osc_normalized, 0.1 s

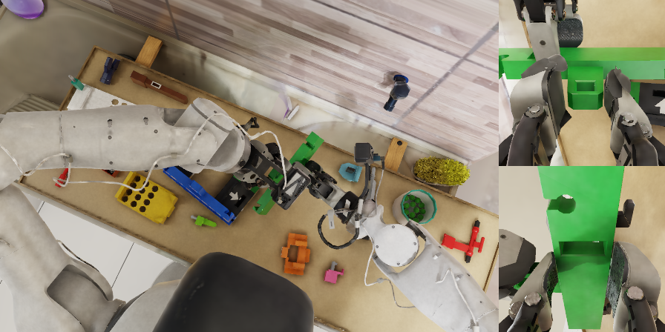R 408 -17 137, 33 91 -25, 22 -33 -92, 42. L 367 18 177, 13 -56 -82, -92 25 -31, 29. Camera 189 1 1060, 19 8 -98, 40 -91 0

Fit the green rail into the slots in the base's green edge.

[0.000, 0.000, 0.000, 0.000, 0.000, 0.000, 1.00, 0.000, 0.000, 0.000, 0.000, -0.001, 0.005, 1.00]
